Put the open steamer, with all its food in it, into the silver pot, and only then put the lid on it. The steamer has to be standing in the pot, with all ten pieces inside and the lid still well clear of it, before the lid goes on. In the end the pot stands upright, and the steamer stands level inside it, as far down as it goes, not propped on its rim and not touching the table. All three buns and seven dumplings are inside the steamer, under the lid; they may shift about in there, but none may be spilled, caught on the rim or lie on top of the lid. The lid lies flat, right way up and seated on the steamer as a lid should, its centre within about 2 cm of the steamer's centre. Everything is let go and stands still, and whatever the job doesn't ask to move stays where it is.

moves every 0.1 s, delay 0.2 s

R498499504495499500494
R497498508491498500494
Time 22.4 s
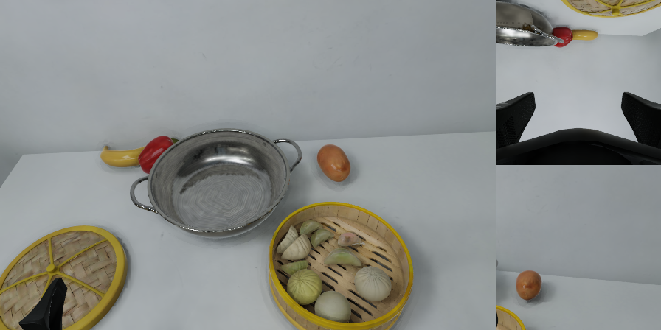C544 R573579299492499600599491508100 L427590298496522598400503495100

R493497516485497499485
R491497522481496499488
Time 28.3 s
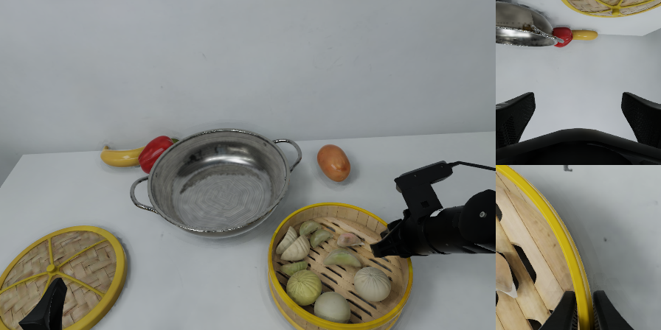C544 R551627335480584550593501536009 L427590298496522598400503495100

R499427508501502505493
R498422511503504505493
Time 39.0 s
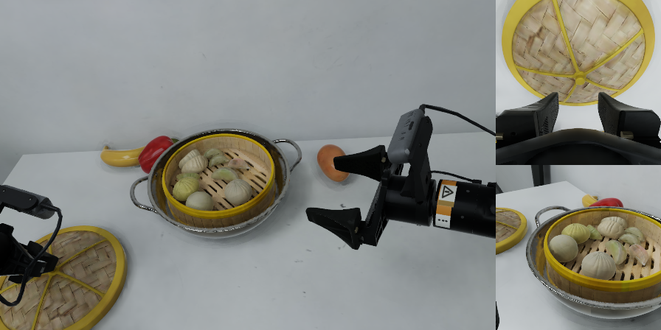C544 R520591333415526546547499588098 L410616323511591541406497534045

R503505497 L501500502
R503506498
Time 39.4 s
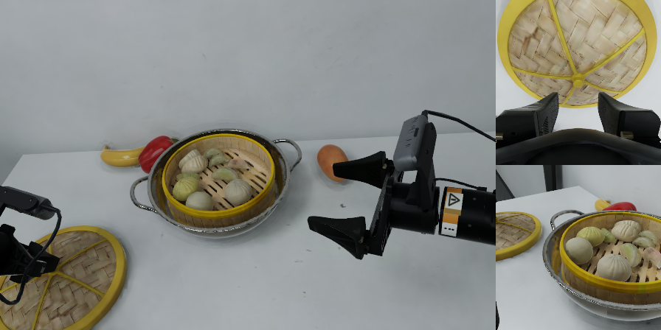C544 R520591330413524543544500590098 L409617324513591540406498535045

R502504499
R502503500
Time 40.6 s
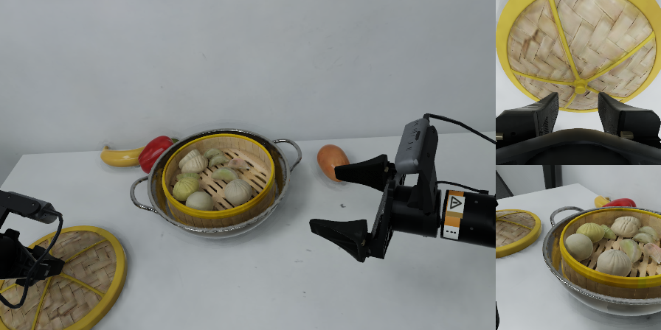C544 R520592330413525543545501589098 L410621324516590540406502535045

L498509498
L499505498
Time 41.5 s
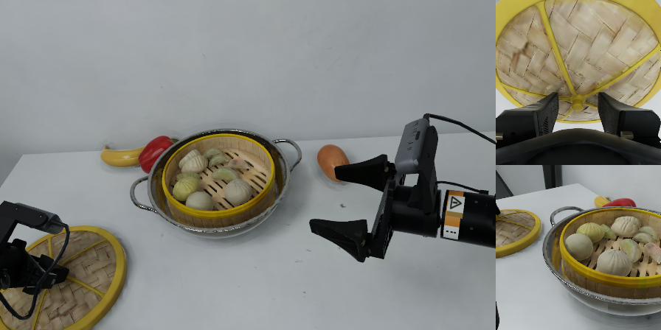C544 R520592330413525543545501589098 L409626324515590541406500534045

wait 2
L501501499500501500460
L500501499499501500460
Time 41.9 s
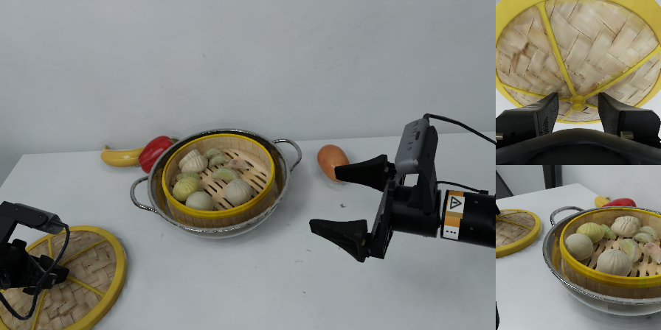C544 R520592330413525543545501589098 L409626324515590541406500534045

L500501500499500500470
L500500500500500500500
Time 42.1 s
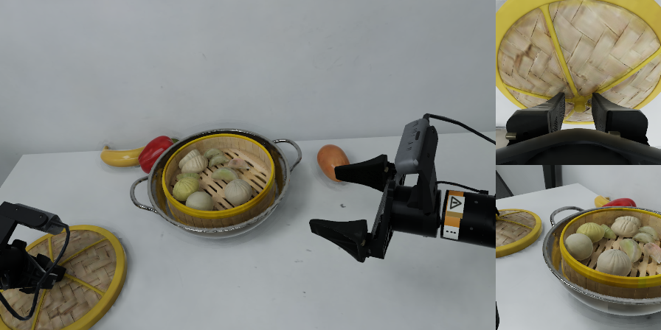C544 R520592330413525543545501589098 L409626324515590541406500534022

hold
hold
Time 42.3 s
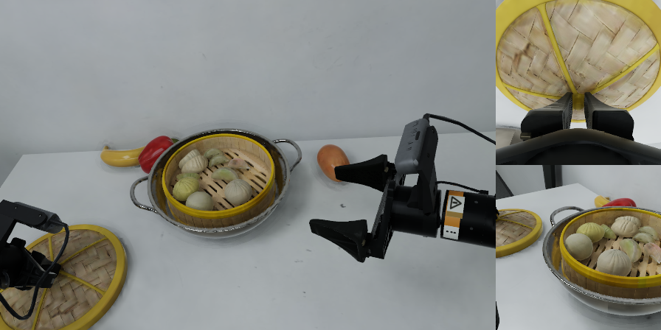C544 R520592330413525543545501589098 L409626324515590542406500534013

L501501500500500500514
L501492500499500500487
L500483500498500499484
L500462500498500499487
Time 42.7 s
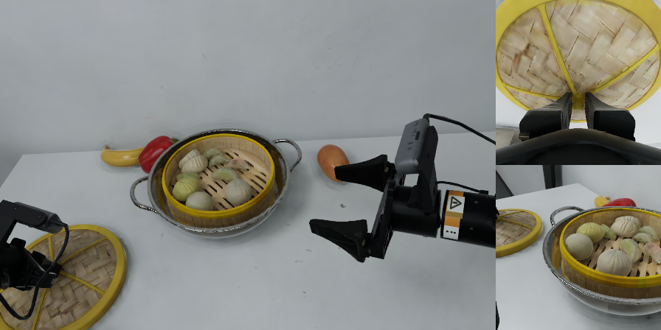C544 R520592330413525543545501589098 L409626324514590542406499534014

L501442502500501500487
L500431503501501500487
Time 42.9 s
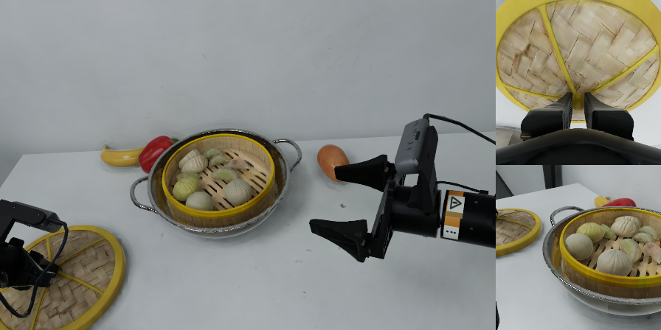C544 R520592330413525543545501589098 L409624323514591540406500533013

L499429501
L499443499
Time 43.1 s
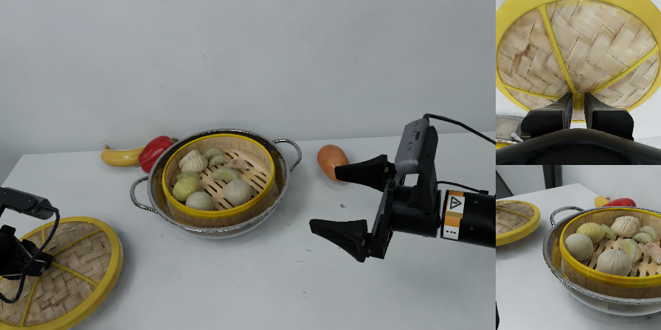C544 R520592330413525543545501589098 L409616324515591539406501535013

L499456499
L499473499
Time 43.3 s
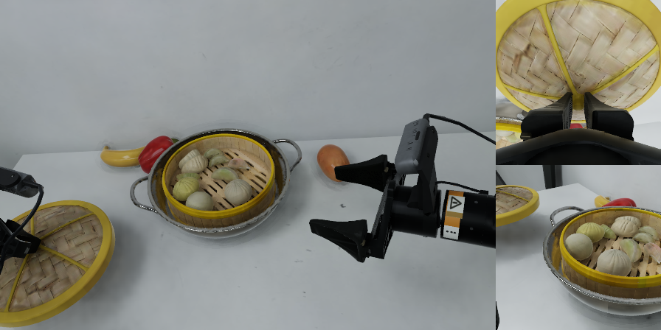C544 R520592330413525543545501589098 L409605325516591539406501535013

L498483499
L497488500
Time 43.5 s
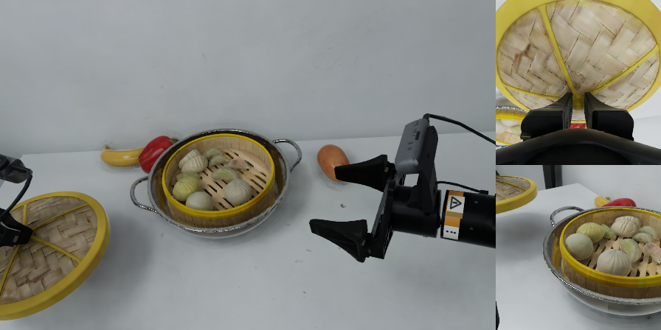C544 R520592330413525543545501589098 L410600324517591538406502535013

L497489501
L497489502
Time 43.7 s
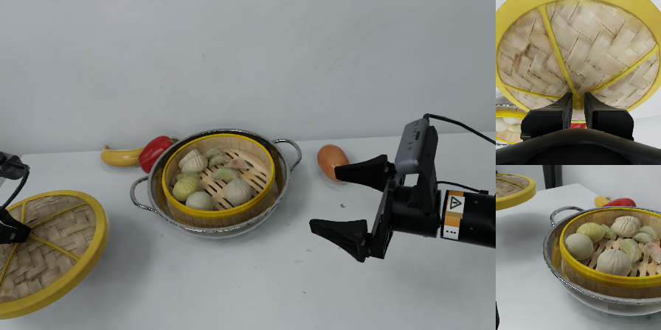C544 R520592330413525543545501589098 L410599324517591538406503535013

L497489502502499502490
L498491501
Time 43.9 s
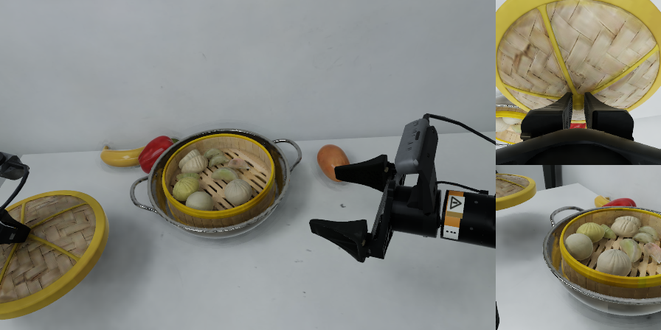C544 R520592330413525543545501589098 L410599324516591538406502535013

L499495500
L500498500
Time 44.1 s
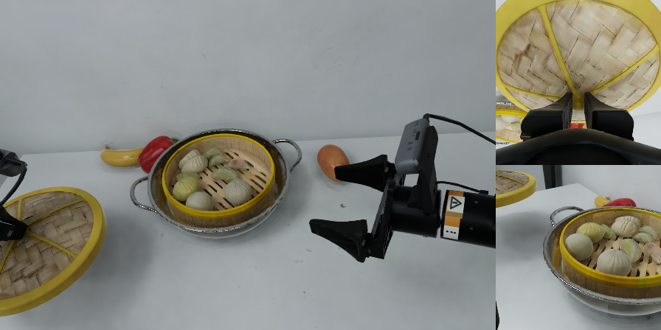C544 R520592330413525543545501589098 L409598324515591539406501534013

hold
hold
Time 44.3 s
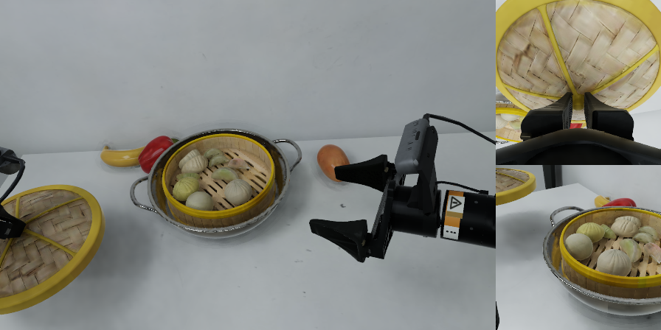C544 R520592330413525543545501589098 L409597324515591540406501534013

L508500506
L517500511
L530500519
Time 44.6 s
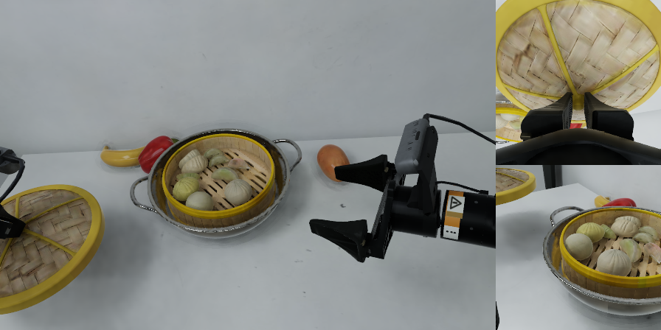C544 R520592330413525543545501589098 L409597324515591539406501534013

L539500526
L546500533
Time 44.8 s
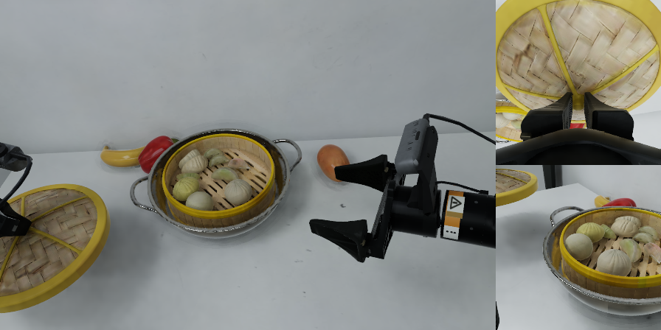C544 R520592330413525543545501589098 L412597326516591538406502534013

L550501537502499500490
L552503538
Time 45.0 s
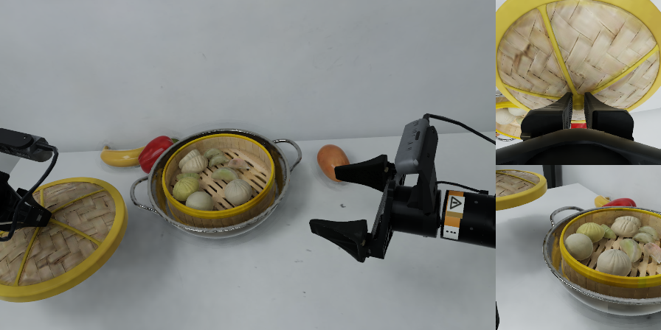C544 R520592330413525543545501589098 L419596329516591538406501535013

L553503539
L554503539
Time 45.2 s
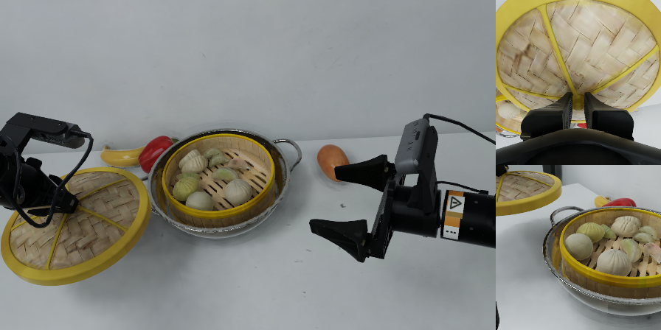C544 R520592330413525543545501589098 L428596335516591539406501535013

L554503539
L555503539502499501490
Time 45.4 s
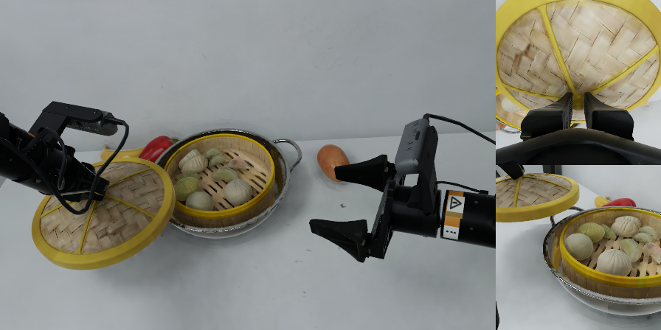C544 R520592330413525543545501589098 L439596342515591539406501535013

L555503539
L555503540
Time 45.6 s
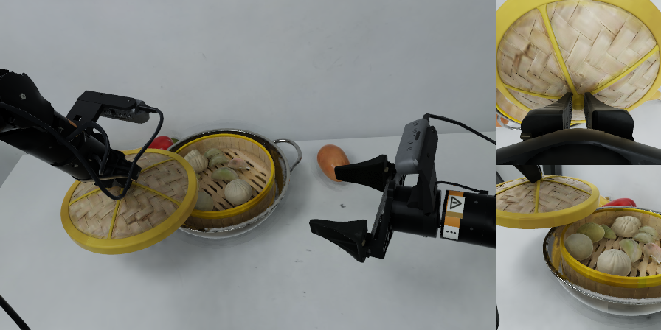C544 R520592330413525543545501589098 L446596347515591538406501535013

L555504539
L551506535
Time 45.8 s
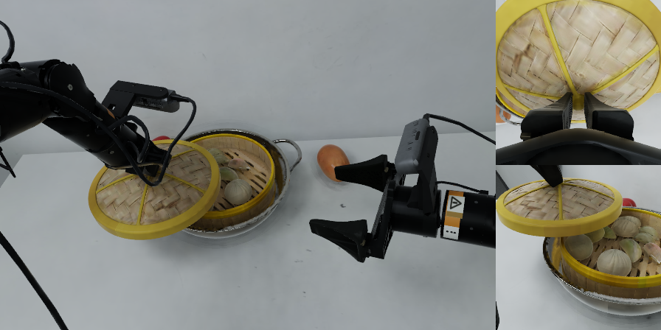C544 R520592330413525543545501589098 L455597353514591539406500534013

L547507530
L535507522
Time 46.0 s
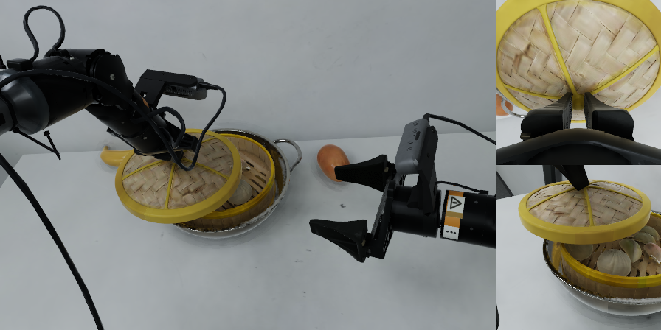C544 R520592330413525543545501589098 L466597361514590540406499534013

L526506516501500501490
L514505509
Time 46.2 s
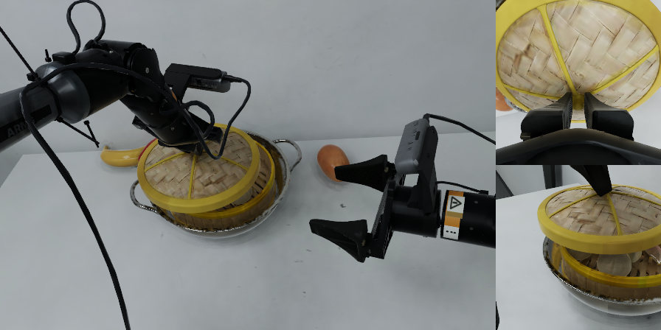C544 R520592330413525543545501589098 L472598365514591540406500534013

L507503505
L504502502
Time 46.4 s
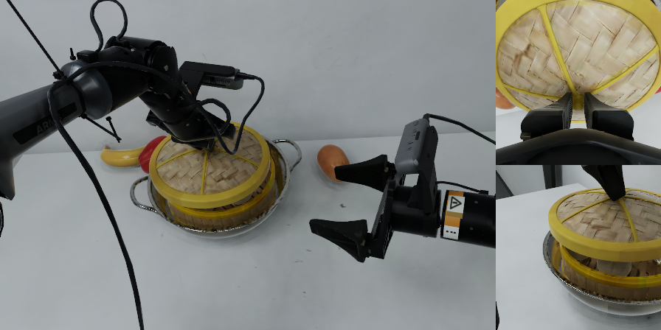C544 R520592330413525543545501589098 L476599367513590540406499533013

L504502501
L504502501
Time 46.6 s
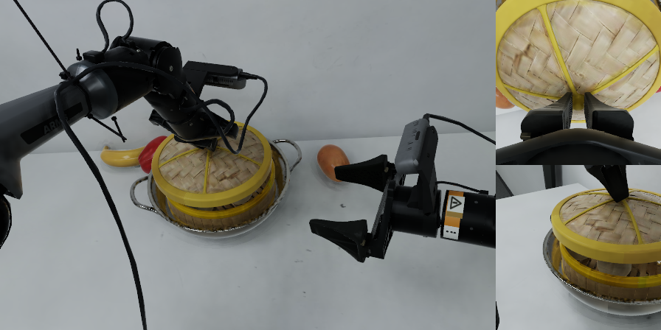C544 R520592330413525543545501589098 L476599368513590541406499533013

L504502501
L503502501
L502501501
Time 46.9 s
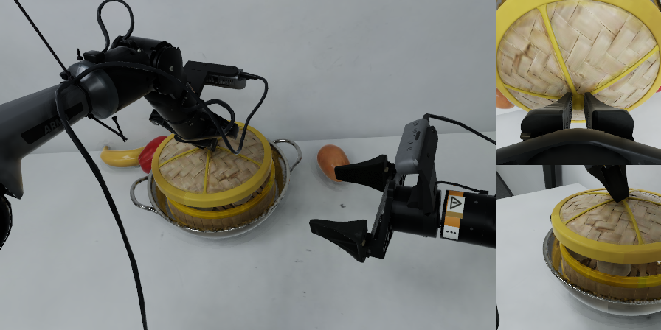C544 R520592330413525543545501589098 L476599368513591540406499533013

L502500501
hold
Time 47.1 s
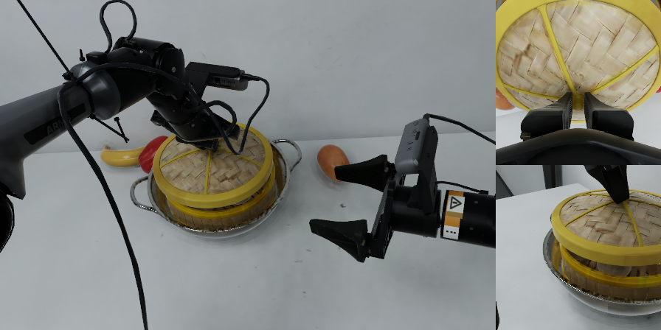C544 R520592330413525543545501589098 L476599367513591540406498534013

hold
hold
hold
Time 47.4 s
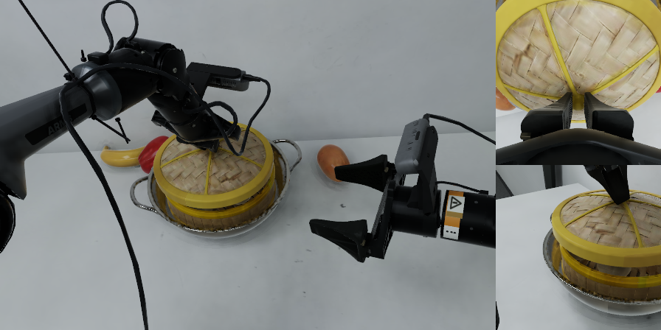C544 R520592330413525543545501589098 L476599367513591540406498534013

hold
hold
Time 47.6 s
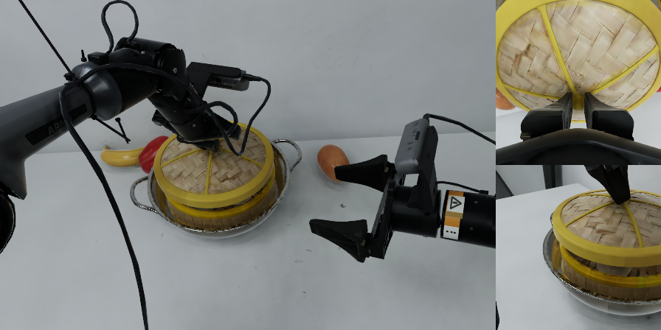C544 R520592330413525543545501589098 L477599368513590541406498534013

hold
L500505502
L501509503
L502511503
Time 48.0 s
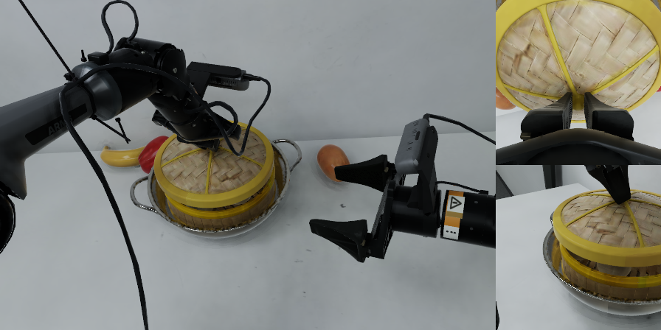C544 R520592330413525543545501589098 L477599368513590541406498534013

L501509501
L500509500
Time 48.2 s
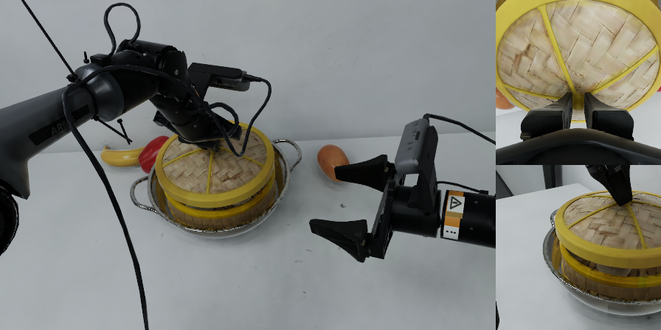C544 R520592330413525543545501589098 L477600369513590541406498534013

L500510499
L499511499
